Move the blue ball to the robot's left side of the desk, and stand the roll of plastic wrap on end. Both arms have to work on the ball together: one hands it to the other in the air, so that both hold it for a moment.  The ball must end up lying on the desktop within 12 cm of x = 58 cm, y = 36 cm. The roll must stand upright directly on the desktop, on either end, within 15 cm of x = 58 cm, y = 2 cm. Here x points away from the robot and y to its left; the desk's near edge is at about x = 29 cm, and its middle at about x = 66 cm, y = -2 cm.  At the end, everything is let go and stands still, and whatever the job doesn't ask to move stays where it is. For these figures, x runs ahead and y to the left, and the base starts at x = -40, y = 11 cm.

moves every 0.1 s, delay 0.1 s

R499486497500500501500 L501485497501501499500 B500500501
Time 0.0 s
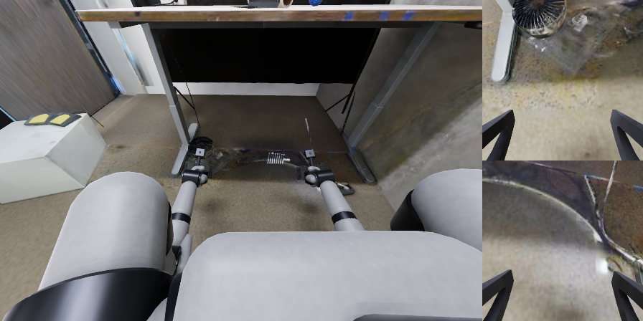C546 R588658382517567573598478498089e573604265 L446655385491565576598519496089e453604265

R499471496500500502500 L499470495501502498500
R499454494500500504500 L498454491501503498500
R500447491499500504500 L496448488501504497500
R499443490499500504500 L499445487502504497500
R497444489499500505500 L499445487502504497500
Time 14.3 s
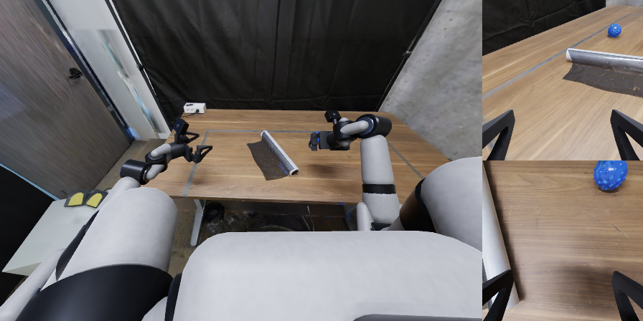C546 R583607372500579562600500499089e582596273 L464598370571523567567508426089e421587248

B519506500
B519506500
B519506500
B519506500
B519506500
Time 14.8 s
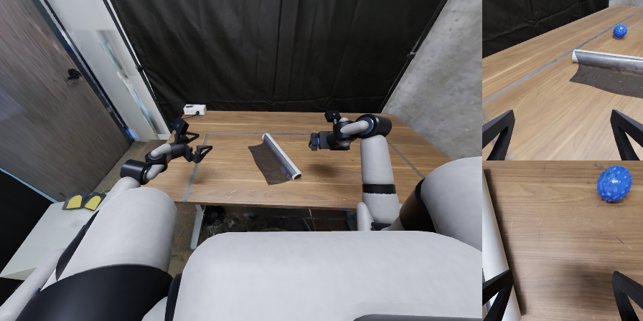C546 R583607372500579562600500499089e582596273 L464598370571523567567508426089e421587248

B519506500
B519506500
B520506500
B520506500
B520506500
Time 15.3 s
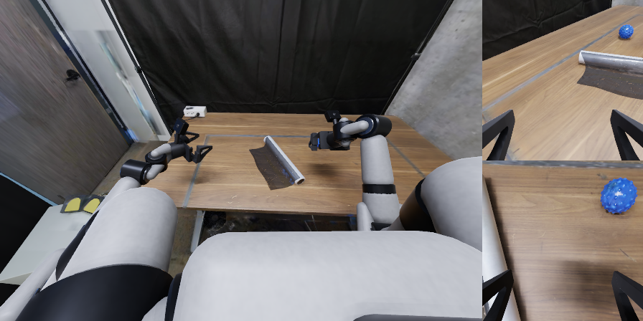C546 R583607372500579562600500499089e582596273 L464598370571523567567508426089e421587248

B514504500
B509503500
B505502500
hold
hold
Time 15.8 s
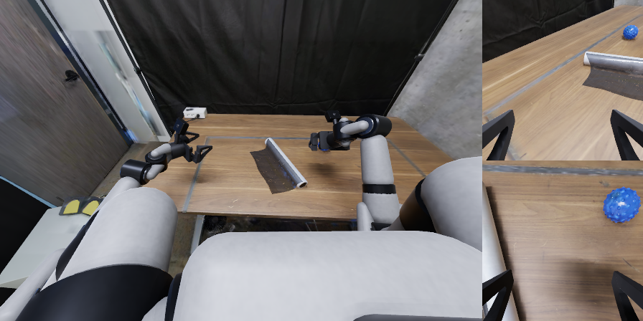C546 R583607372500579562600500499089e584595273 L464598370571523567567508426089e421587248

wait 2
R511504508501500500500
R522509515502499500500
R529511519503498500500
R529508520504498499500
R529508521504498499500e516485502
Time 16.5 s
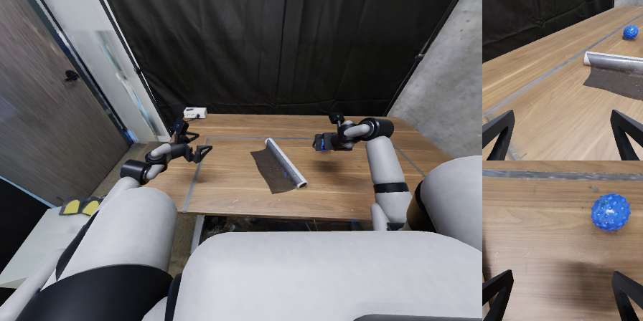C546 R592612377500577564600501500089e590591272 L464598370571523567567508426089e421587248

R519504513e506491503
R514503512
R515502515503498501500
R519503514503498500500
R515502511
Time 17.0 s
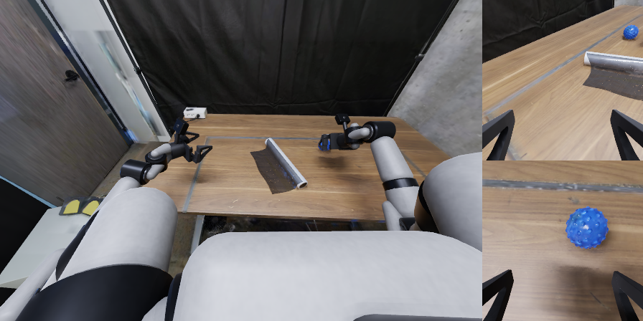C546 R602616384499575567600500501089e595586273 L464598370571523567567508426089e421587248

R509501510
R505497508
R504497507502499500500
R504498506
R505500505502499501500
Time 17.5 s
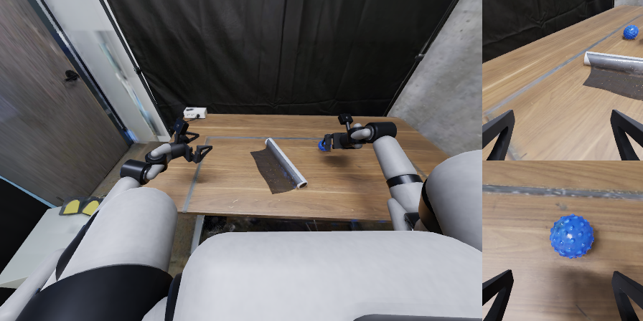C546 R607618388499574568600500501089e597583275 L464598370571523567567508426089e421587248

R505499506
R505498506
R505498506
R502496505
R500496503
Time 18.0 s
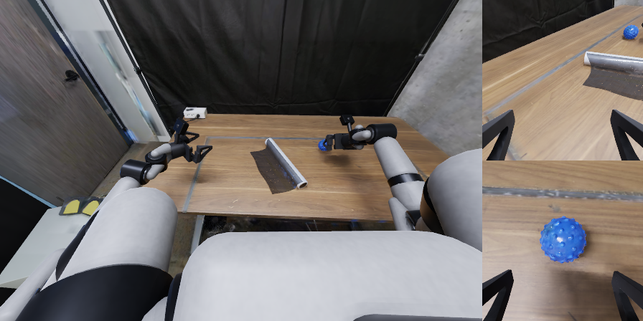C546 R610620389499573568600500501089e598582275 L464598370571523567567508426089e421587248

R498495502
R498496502
R498496502
R498496502
R499496501
R499497501
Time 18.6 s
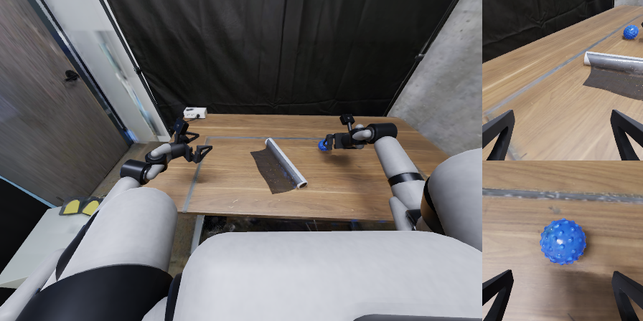C546 R610619390498573569600501502089e598582276 L464598370571523567567508426089e421587248

R499498501
R499498501
R500498500
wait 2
R500507507
R500514514500499500500
R499520518
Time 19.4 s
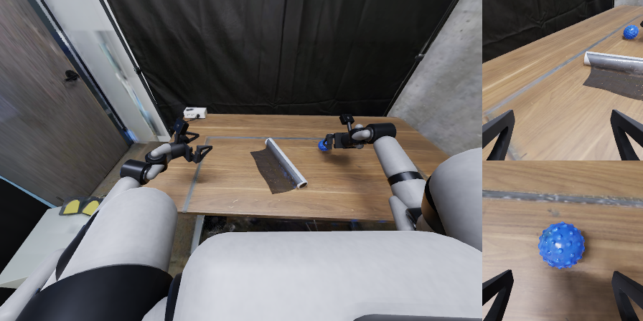C546 R610621391498572569600500503089e597581277 L464598370571523567567508426089e421587248

R497518519
R496510514
R496507512
R498507512
R498509510
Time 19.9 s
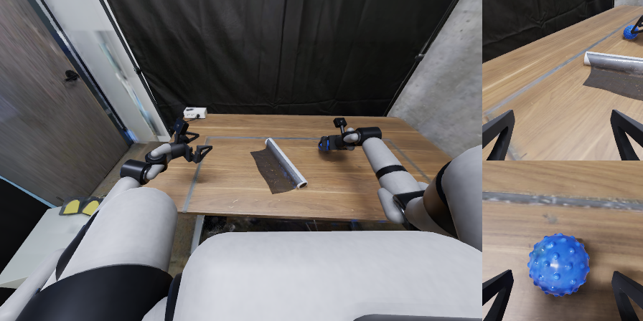C546 R611629398498572569600500503089e593578284 L464598370571523567567508426089e421587248

R496507509
R496504507
R497503506
R498504506
R498505505
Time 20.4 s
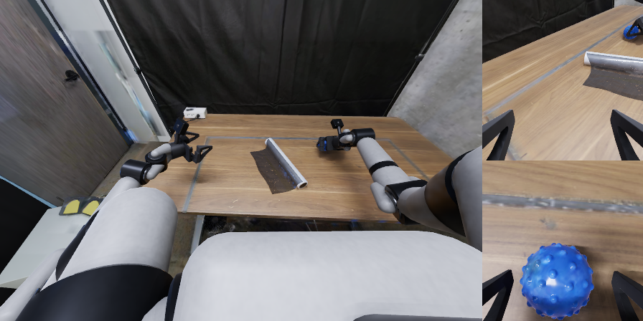C546 R611632402498572569600500503089e590575289 L464598370571523567567508426089e421587248

R496505506
R496503505501499500500
R496500503501499500460
R498500501500500500460
R498501500499500500468
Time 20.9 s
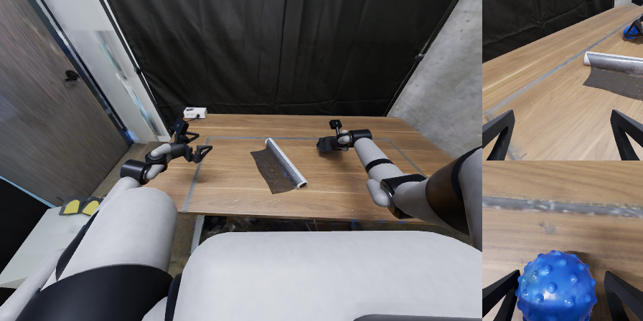C546 R610634404498572570600499503065e588574291 L464598370571523567567508426089e421587248

R498501500499500501488
R498500499500500501489
R498500499500500500489
R499499500500500500489
hold
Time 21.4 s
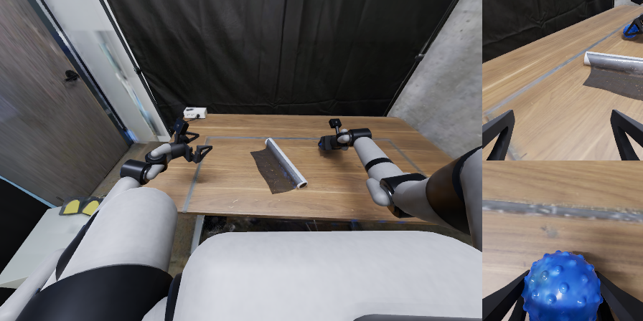C546 R610633404498571570600499504055e588574291 L464598370571523567567508426089e421587248

hold
hold
hold
R497486499500499502490 L509498502501502500500
R493473499499498505490 L517498504502504499500
R490463498500497506490 L523495506503505498500
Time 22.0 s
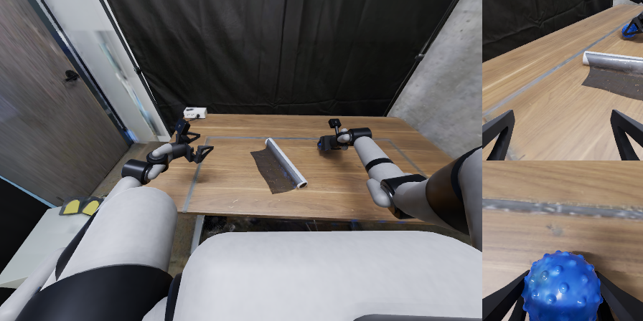C546 R608632404495572569600502505055e589574291 L466598371572523566566508425089e421587249

R488462497500496507490 L523494507503505499500
R485463497500496508490 L523493507503506499500
R480472494499496510490 L524492508503506498500
R473476494500495511490 L525493508503506498500
R469480493499495511490 L527493507504506498500
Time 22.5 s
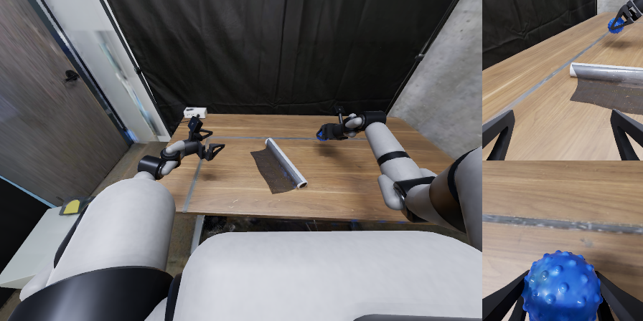C546 R599615403480571568598517511055e593573288 L478597373578519559558509419089e424588256

R468486491498495511490 L527492508504506498500
R466486491499494512490 L528493507504506498500
R464487492499494513490 L527492507504506498500
R464489492499494512490 L526493507503506498500
R464488492499494512490 L527493508503506498500
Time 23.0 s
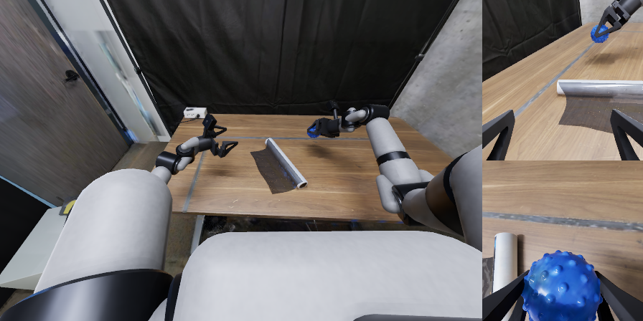C546 R583608399461566564592535519055e592575287 L492596376585513551550512414089e429590263

R463486492499494512490 L527492508504506498500
R464486492499495512490 L528492507504507498500
R464486492499495513490 L528493507503507498500
R465488491499495512490 L528493507503506498500
R466488491499495511490 L528492507504506498500
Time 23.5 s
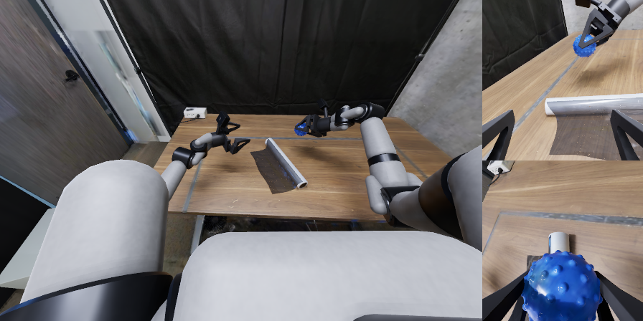C546 R565602395442557558580554526055e588579288 L505594379590509542541515410089e436591272

R466487492499495512490 L528493506504507498500
R467487493499495511490 L527493507503507498500
R470488493499495510490 L524493506503505498500
R475490494499496508490e496502500 L519493504503504498500
R481491495500498507490e499500499 L515495502502503499500
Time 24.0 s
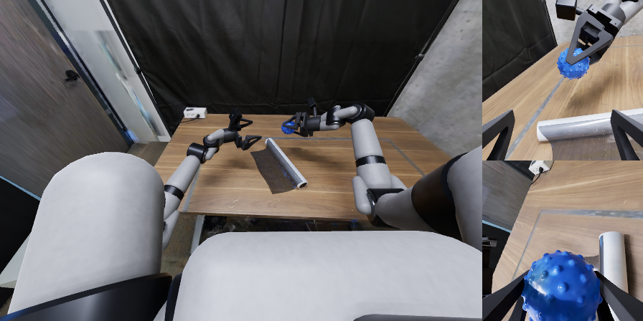C546 R548597392427545551565569532055e582583289 L517593382594504534533518407089e444591279

R486494497500499504490 L511497502501503500500
R492497498499499503490 L510496502
R493496498 L507496502
R493495498500499502490 L506497500501502499500
R494497498500499502490e504497499 L506498500
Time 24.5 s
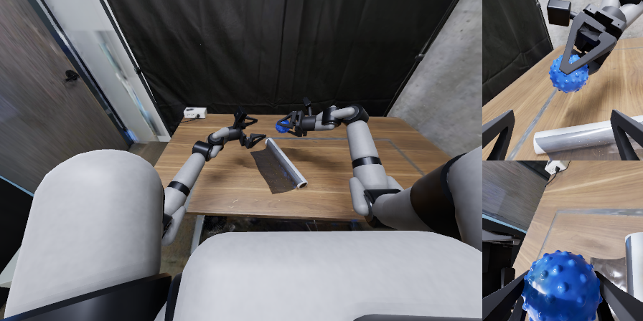C546 R542594390422540549559574533055e581583289 L522592383595503531530519407089e447591282

R493497498500499503490e506497498 L506498501
R496498499 L507497501501501500500
R499498500500501501490 L506497501501502500500
R497497500500500502490 L506498500
R498497500 L504498500
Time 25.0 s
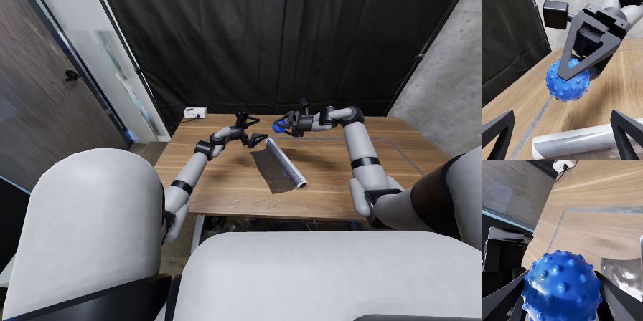C546 R538594389420537547555576534055e581583289 L523592384596502529528520406089e448590283

R500497501e504496500 L503497500
R501498501e505496500 L502498500
R503500501 L502498500
R504500501 L501499499
R503499501 L501499499
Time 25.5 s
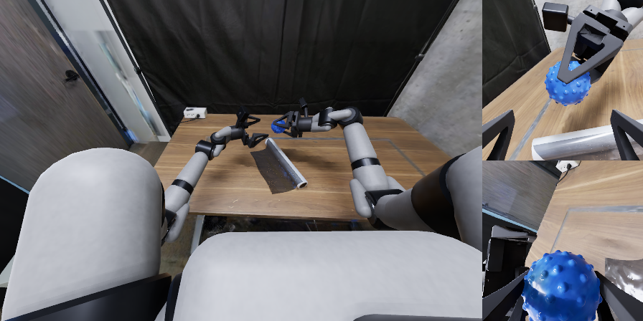C546 R537593389419535546553577534055e582583288 L524592384596502529528520406089e449590283

R501499501 L501498499
R501498501
hold
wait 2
L510499502
L520499505501500499500
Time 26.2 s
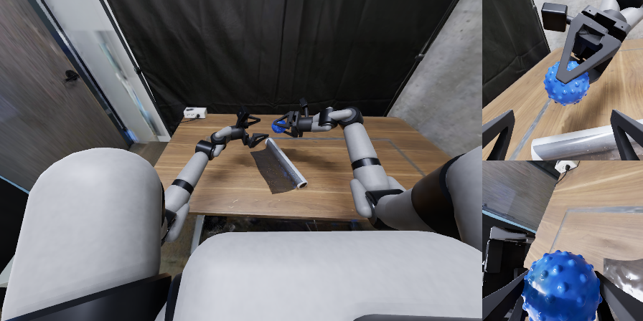C546 R538594389419536547554577534055e582583288 L525592384596502528527520406089e450590284

L528498507
L526497508
L517496506
L513496506
L513498506
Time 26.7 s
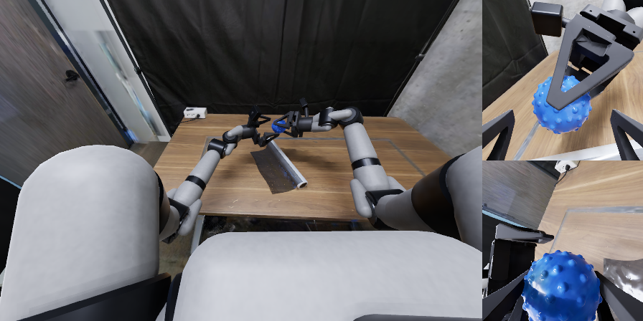C546 R538594389419536547554577534055e582583288 L536592386596501527527521406089e456590288

L514499505
L511497504
L507497504
L507498504
L507499504
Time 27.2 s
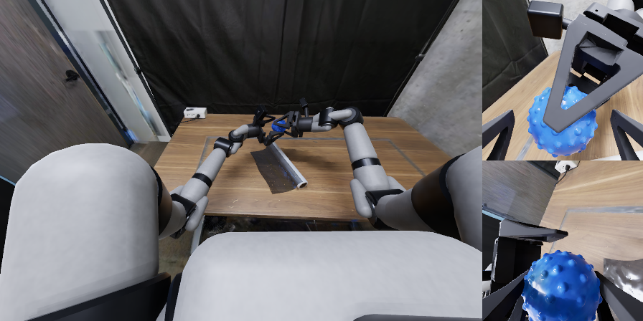C546 R538594389419536547554577534055e582583288 L541592387596501528527521406089e460589290

L507498503
L507498503
L505498503
L502498502501499499460
L500498502501499499460
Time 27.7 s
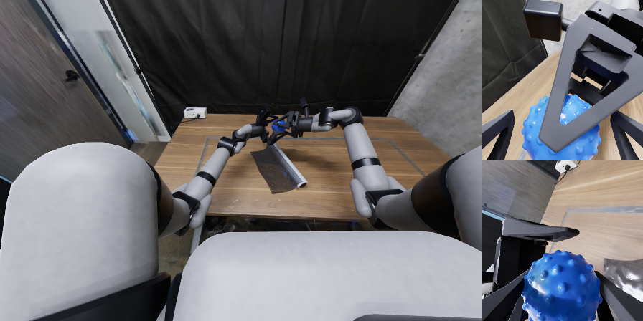C546 R538594389419536547554577534055e582583288 L544592388596501527527521406082e462588291

L499500502500499500467
L499500502499499500487
L499500502499499500489
L499499501500499500489
L499500501500499500489
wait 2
L499498501
hold
R500499499500500499537
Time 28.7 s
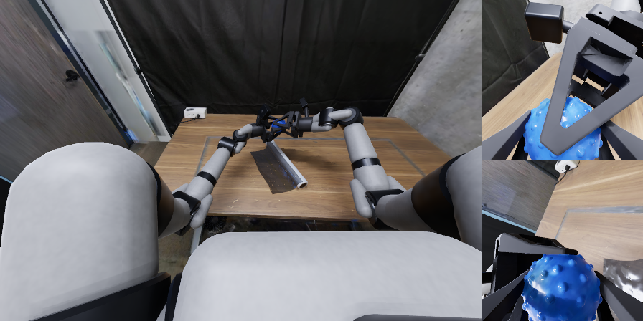C546 R538594389419536547554577534055e582583288 L544591388596500528527522406054e462588291

R500499499500500499537
R499499499500500500527
R499498500500499500507 L501498499
R500498500 L501498499
hold
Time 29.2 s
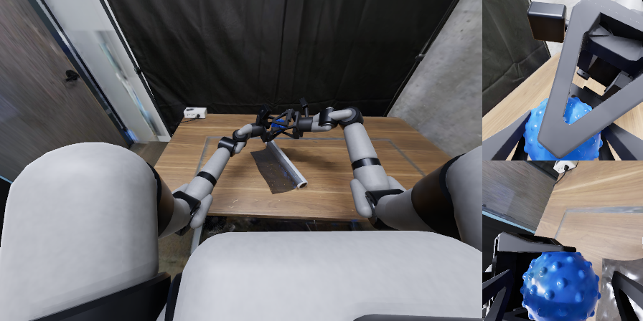C546 R538594389420536547555577534089e582583288 L544591389596500529529522407054e462588291

hold
R506496495 L488499495
R513493491 L475499492
R517493489501500498500 L464505493497497502490
R518498489500501495500 L460515495494494504490
